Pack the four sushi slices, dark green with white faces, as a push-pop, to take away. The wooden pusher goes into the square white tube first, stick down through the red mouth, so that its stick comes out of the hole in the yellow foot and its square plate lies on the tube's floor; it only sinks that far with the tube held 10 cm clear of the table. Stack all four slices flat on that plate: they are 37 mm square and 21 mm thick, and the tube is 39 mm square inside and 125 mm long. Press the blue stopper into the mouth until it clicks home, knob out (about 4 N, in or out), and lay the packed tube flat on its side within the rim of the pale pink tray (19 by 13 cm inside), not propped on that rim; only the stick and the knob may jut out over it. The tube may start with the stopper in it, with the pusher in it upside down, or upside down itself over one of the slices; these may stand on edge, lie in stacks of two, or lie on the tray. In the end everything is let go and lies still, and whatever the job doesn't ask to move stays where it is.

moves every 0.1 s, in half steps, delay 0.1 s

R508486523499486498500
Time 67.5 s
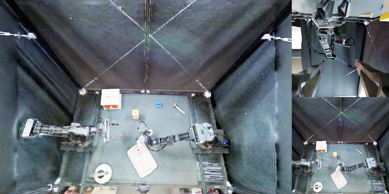C563 R487771303438567541429474435061 L467725302600507507493505600061

R515470548497474495500
R514462547496478499500
R516454554495478505500
R521458552498470506500
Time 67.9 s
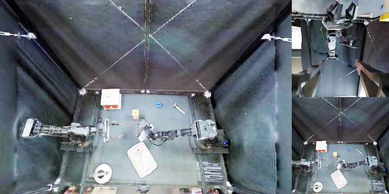C563 R490770310437570533436477427061 L467725302600507507493505600061

R518458547498472508500
R521458558501474513500
R522462560503468518500
R517466544504474516500
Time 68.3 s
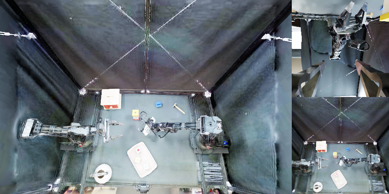C563 R495766319431569521451476416061 L467725302600507507493505600061

R517468551509476521500
R517470551514472525500
R512470560516472532500
R511474563517476534500
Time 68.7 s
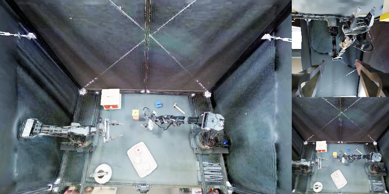C563 R498764328421561511471480406061 L467725302600507507493505600061

R504482538512486524500
R498496529512488522500
R491502524517484521500
R492502523513488520500
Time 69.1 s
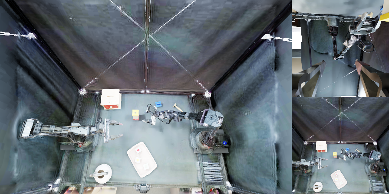C563 R499762335413548507485487402061 L467725302600507507493505600061

R489504524510494517500
R486504513508494515500
R483504510509494513500
R480498511509494513500
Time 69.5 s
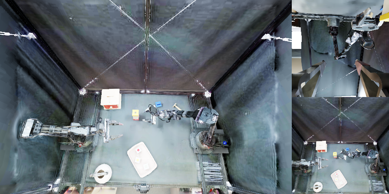C563 R499765337409541504492493401061 L467725302600507507493505600061

R480494513508496515500
R481496515508496515500
R482494513507496512500
R486492513504498509500
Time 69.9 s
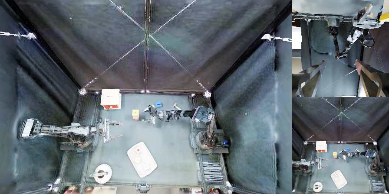C563 R497767338407537502497498400061 L467725302600507507493505600061

R489488509502500507500
R490486507502500507500
R492486506500502506500
R492486508500502506500
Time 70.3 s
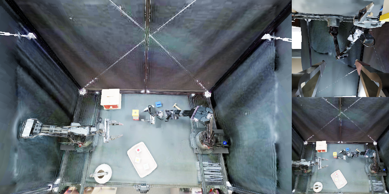C563 R496767339406535502498499400061 L467725302600507507493505600061

R493486509
R494488507
R497494503
hold
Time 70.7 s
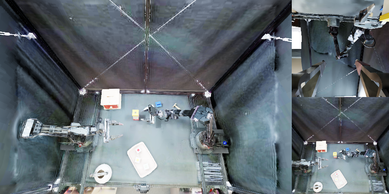C563 R495766339406533502497499400061 L467725302600507507493505600061

R499496502
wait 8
R481506501
R466508503
R462514502
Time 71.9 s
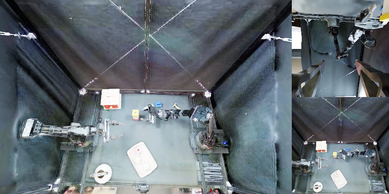C563 R493766341405532503496499400061 L467725302600507507493505600061

R464512496
R469512493
R474508495
R478506496
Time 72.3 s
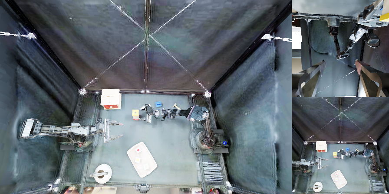C563 R488768342406533503496500400061 L467725302600507507493505600061

R479506494
R479504494
R479506494
R485504494
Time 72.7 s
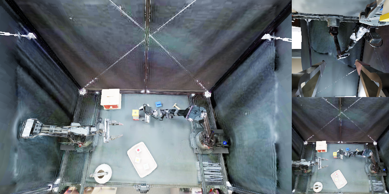C563 R485769342406533504496500400061 L467725302600507507493505600061

R490502493
R494500492
R496500493
R496500491
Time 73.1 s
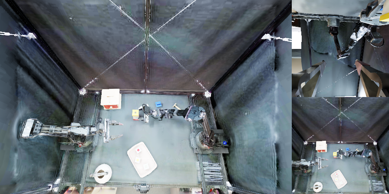C563 R484769342406533503496500400061 L467725302600507507493505600061

R496500491
R498500493
R497500495
hold
hold
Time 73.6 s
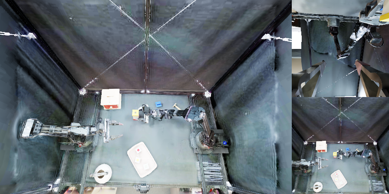C563 R484769341406533503497499400061 L467725302600507507493505600061

hold
hold
R500500500501500498460
R500500500501500498460
R499498502502500501460
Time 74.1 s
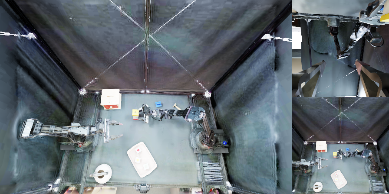C563 R483769341406533503496499400045 L467725302600507507493505600061

R501498502502500501460
R500498500502500501460
R500498500502500501460
R502482501
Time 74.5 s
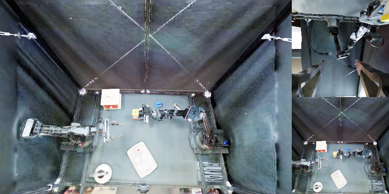C563 R483769341406533503496499400043 L467725302600507507493505600061

R500460500
R500444500
R500432500
R503434497508508494490
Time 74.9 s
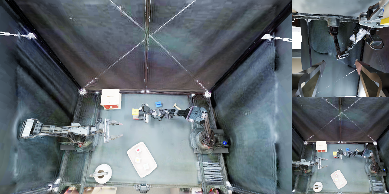C563 R484765341406535503496499400043 L467725302600507507493505600061

R508440494515518483490
R515454485515522475490
R523470477513522470490
R529482477509522467490
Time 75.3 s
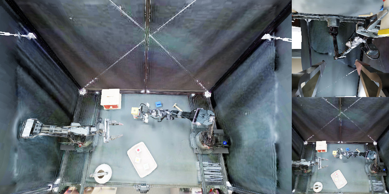C563 R485757341411544516486508401043 L467725302600507507493505600061

R533486478509520467490
R538494477506518464490
R538496477504518464490
R536498475500518463490
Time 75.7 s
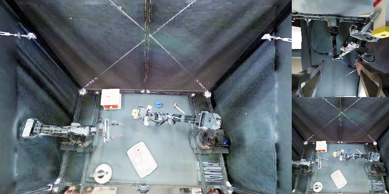C563 R490758337426561528477517404043 L467725302600507507493505600061

R532492476498516464490
R530492475495514465490
R530494475493512465490
R530498475492512462490
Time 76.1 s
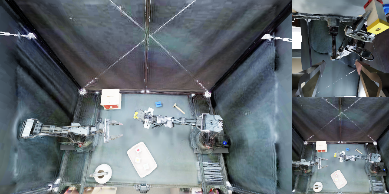C563 R497760333446577533473521406043 L467725302600507507493505600061

R528500475490510462490
R528510475488510461490
R529520477487508459490
R527522479484508460490
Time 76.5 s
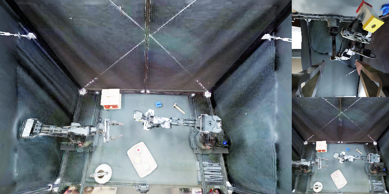C563 R503761329468590530471521407043 L467725302600507507493505600061

R525520478482506460490
R522522479482506462490
R524524480480506461490
R521522483479504463490
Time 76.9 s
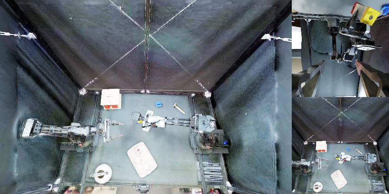C563 R508765324492597521472518406043 L467725302600507507493505600061

R520524487477504462490
R519524491477504462490
R518526495477504462490
R515526498476504466490
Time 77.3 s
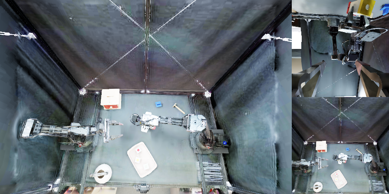C563 R511769320515599507474511404043 L467725302600507507493505600061

R513524499477504471490
R508518502481502478490
R503514503491500487490
R502512507497500495490
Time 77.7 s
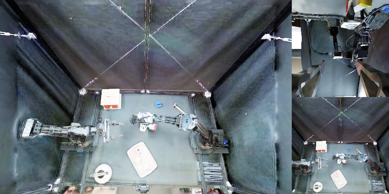C563 R513774319531595495473503404043 L467725302600507507493505600061

R502514507
R501514504
R503516505
R505512504
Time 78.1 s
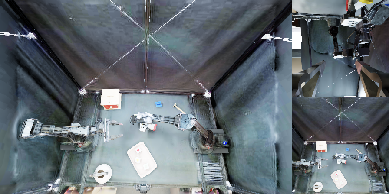C563 R512776320531595494473503404043 L467725302600507507493505600061

R507508504
R507504504
R510504503
R509504505
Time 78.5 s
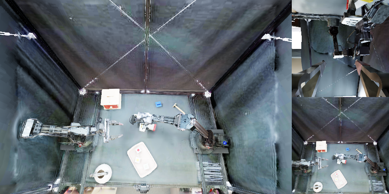C563 R512777320531595494474503404043 L467725302600507507493505600061

R509502505
R508502502
R505502504
hold
hold
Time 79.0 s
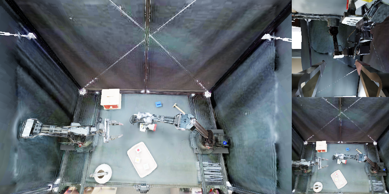C563 R513777320532595494474503404043 L467725302600507507493505600061

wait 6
R500498500500500500514 L521508508504498516500
R499498498500500500512 L539516517510498530500
R498482501500502500510 L554516524512498539500
R494466498 L556516528511498541500
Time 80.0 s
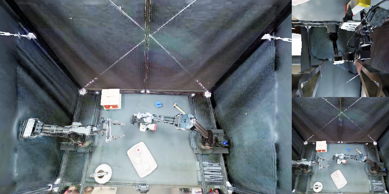C563 R513777320533594494474503404053 L471728303598519507492501600061

R489450503 L555518526509498542500
R484440504 L554518528509498542500
R503432519502506507500 L547512524509500536500
R521428535505512512500 L542508522508502529500
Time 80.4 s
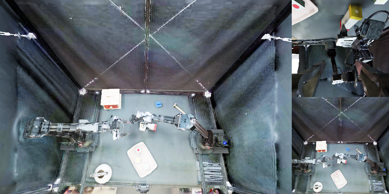C563 R513772320535593493473503404054 L480733307589544509493494600061

R533424547506518514500 L538506519505502526500
R547442553507518512500 L536506519501500525500
R555458555505516512500 L535506516502500523500
R559468556505514512500 L534502518504502524500
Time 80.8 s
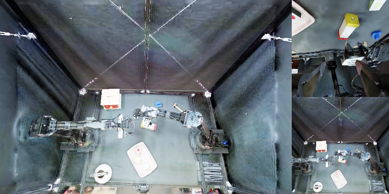C563 R520763327529595492465503406054 L486738309579560509496490599061

R541474539504510507500 L527496514504502516500
R545480540504510507500 L525496515504502516500
R553484542504510507500 L529500514503502518500
R561484550506510510500 L532504519504502522500
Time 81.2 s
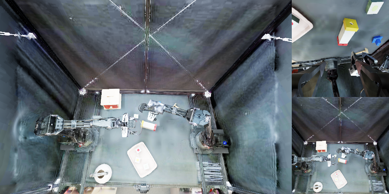C563 R528760335525596492458503409054 L490741311570570509499489599061

R546486544504508507500 L525496515502502515500
R546490542504508507500 L525498515502502515500
R553494542504510507500 L529498516501502517500
R562494551504512507500 L531502517502504521500
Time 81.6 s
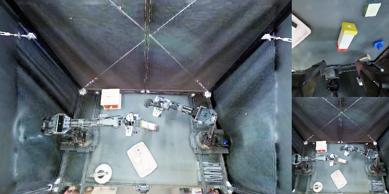C563 R537760342521597492453503412054 L494744313560579508503488599061

R546492542505510505500 L523496513502504515500
R547496540505510505500 L525496513502504515500
R551500541504508507500 L529496516501504517500
R562502551504510507500 L531502517502504521500
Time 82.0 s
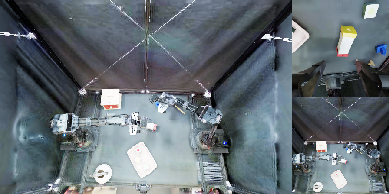C563 R547760350518598492448503415054 L498748314549587507508488599061

R548500543505510505500 L523494515501502513500
R547506540505510505500 L521498514501502513500
R549510539504510507500 L525500515501504517500
R559514548506512508500 L527504516500506521500
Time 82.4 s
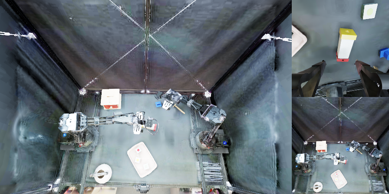C563 R556762357515599493443503418054 L501752316537593506512489599061

R547510538504512507500 L521496514501504513500
R541522532504510507500 L521496514500504515500
R541538530504512507500 L525500515501504517500
R545546533506516510500 L525506515500506521500
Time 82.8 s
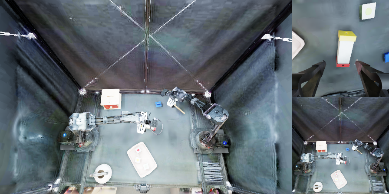C563 R564766364511599494438502422054 L505756318524597504516492598061

R532534526504512507500 L519496514501504513500
R516520511 L517500513499504516500
R504510501 L519508514499506518500
R499508498 L519508514499506518500
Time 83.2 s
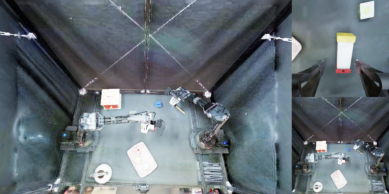C563 R570770368507600497433502426054 L508761319510599503521495598061

R499506498 L513504512498504514500
R499506498 L511498512499502510500
R501506498 L508494508500502508500
R499506498 L509490507498502506500
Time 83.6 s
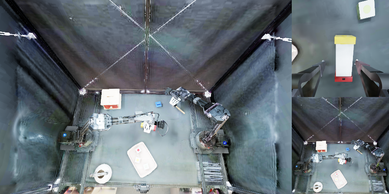C563 R570770368506600496433502426054 L509767320498600501524499597061

R500502500 L507488506499502504500
L508486508499502504500
L508486508499502504500
L506484508
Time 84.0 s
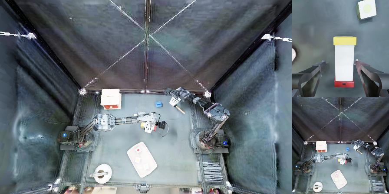C563 R570771368507600496433501426054 L509771320491600500525502597061

L507478506
L507470506
L507470506
L507470506
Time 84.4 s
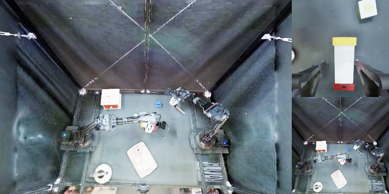C563 R570771367507600496433501426054 L509772320489599500525503597061

L507470506
L505472505
L503476503
L504480501
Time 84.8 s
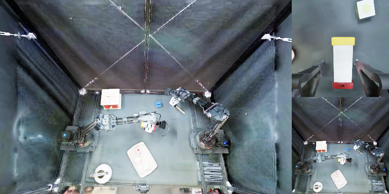C563 R570771367507600496433501426054 L509771321490599500525503597061

L504486501
L502492501
hold
hold
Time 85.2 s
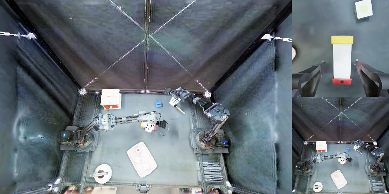C563 R570771367507600496433501426054 L510768321492600500525502597061

hold
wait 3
R498514501 L499518502501502502500
R498524501 L499532504
R499530502 L497540503
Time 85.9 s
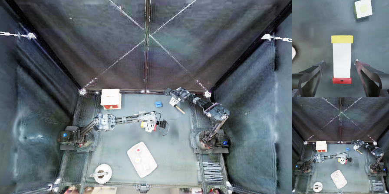C563 R569772368506600496433501426054 L510768321493600500526501597061

R501528498 L495546503
R501524498 L493548502
R501520496 L491546502498500508500
R501520496 L489542503498500506500
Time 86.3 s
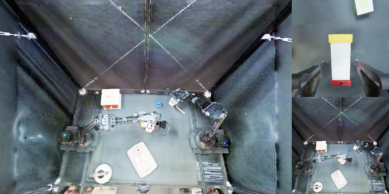C563 R569775369506600496433502426054 L511772322494600501526501596061

R503518497 L489542503500500506500
R503518497 L491540502
R503516497 L491540502500500506500
R501512496 L492534500498500506500
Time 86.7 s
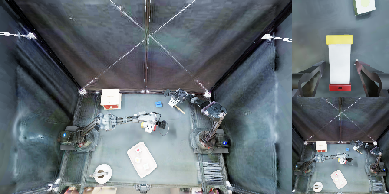C563 R569778369506600496433502426054 L511775322494600501526501596061

R504508495 L490528499498500506500
R502504494 L490526499498500508500
R502504494 L492524500500500506500
R502504494 L491522502500498506500
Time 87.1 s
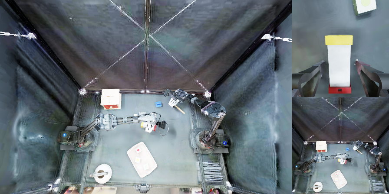C563 R569779369506600496433501426054 L511776323493600501527501596061

R502504494 L492522500
R501504496 L494516498
R501502498 L496512499
L496506501
